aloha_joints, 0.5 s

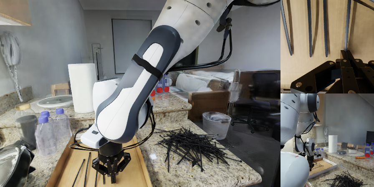R joints 22 16 15 -133 -6 150 -126, 414 321 21, -2 1 -100, -20 -98 0, 4. Camera 21 402 426, 87 -43 -25, -44 -90 -2
[0.383, 0.281, 0.260, -2.314, -0.106, 2.613, -2.199, 0.04]

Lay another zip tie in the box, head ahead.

[0.383, 0.276, 0.262, -2.316, -0.096, 2.604, -2.201, 0.00]
